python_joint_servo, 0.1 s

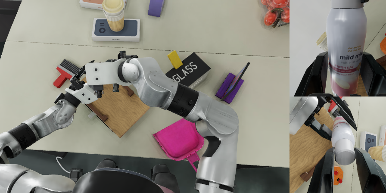R joints -98 -24 63 8 31 46 38, 324 125 190, 27 65 -71, 84 20 51, 24. L joints -26 78 -52 -10 -21 -17 29, 350 165 143, 92 -39 1, -27 -65 -71, 36. Camera 70 -22 728, 34 6 -94, 16 -99 0
right.servo_j([-1.703, -0.414, 1.106, 0.140, 0.540, 0.808, 0.666])
right.gripper.move(0.024)
left.servo_j([-0.450, 1.354, -0.900, -0.175, -0.362, -0.289, 0.507])
left.gripper.move(0.036)

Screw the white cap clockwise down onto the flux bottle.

right.servo_j([-1.638, -0.318, 0.862, 0.187, 0.749, 1.161, 0.458])
right.gripper.move(0.000)
left.servo_j([-0.446, 1.346, -0.901, -0.156, -0.356, -0.310, 0.507])
left.gripper.move(0.000)
